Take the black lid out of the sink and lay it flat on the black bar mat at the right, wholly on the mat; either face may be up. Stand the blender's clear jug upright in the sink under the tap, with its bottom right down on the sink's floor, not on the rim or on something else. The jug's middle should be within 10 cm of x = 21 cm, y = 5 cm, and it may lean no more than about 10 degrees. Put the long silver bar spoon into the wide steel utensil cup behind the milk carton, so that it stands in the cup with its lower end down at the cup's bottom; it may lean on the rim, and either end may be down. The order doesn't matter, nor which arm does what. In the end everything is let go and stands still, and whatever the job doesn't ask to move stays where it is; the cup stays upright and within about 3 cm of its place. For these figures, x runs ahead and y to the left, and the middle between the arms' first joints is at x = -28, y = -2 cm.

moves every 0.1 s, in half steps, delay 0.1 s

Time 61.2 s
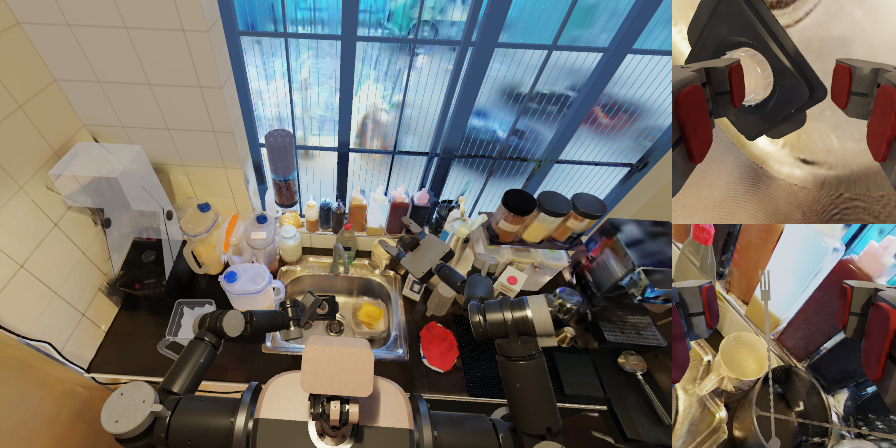C549 R556736446465540585573455552106e575652321 L481842413518592535436538433076e427711344

hold
hold
hold
hold
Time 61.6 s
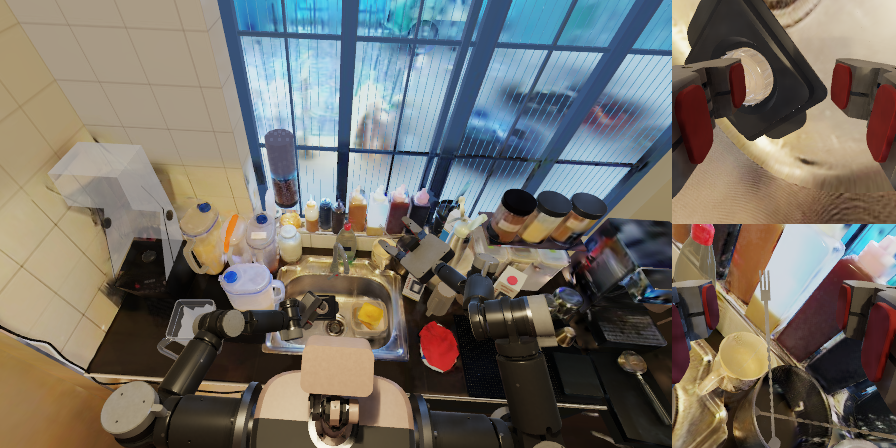C549 R556736446465540585573455552106e575652321 L481842413518592535436538433075e427711344

hold
hold
hold
hold
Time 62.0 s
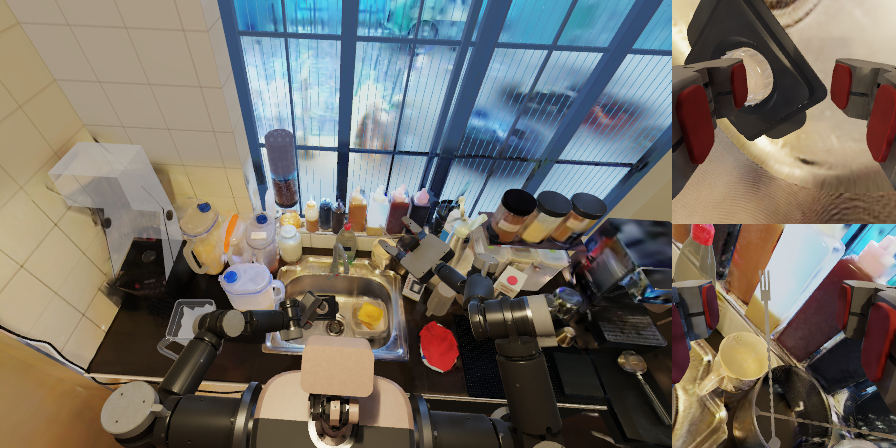C549 R556736446465540585573455552106e575652321 L481842413518592535436538433076e427711344

hold
hold
hold
hold
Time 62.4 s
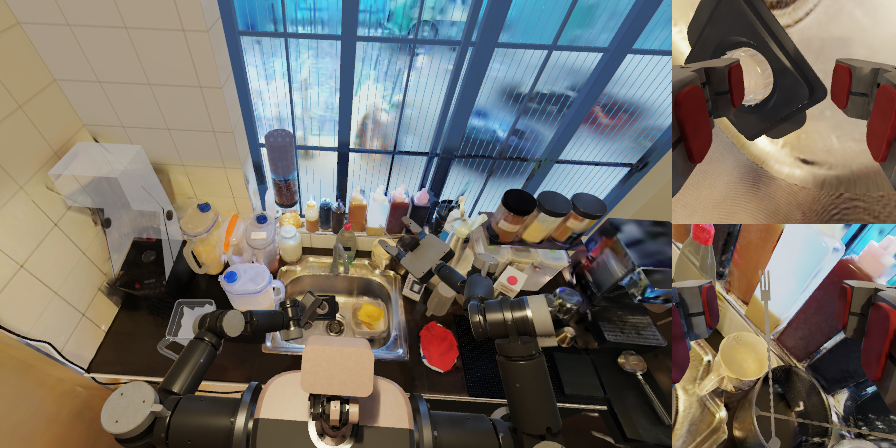C549 R556736446465540585573455552106e575652321 L481842413518592535436538433076e427711344

hold
hold
hold
hold
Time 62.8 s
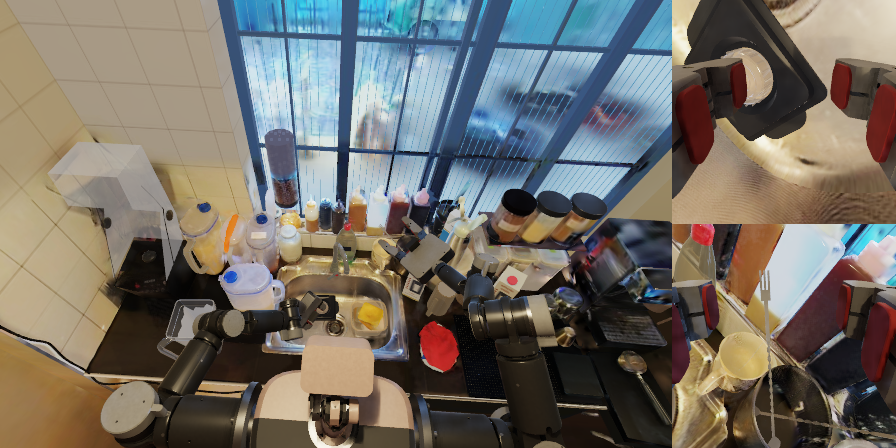C549 R556736446465540585573455552106e575652321 L481842413518592535436538433075e427711344

hold
hold
hold
hold
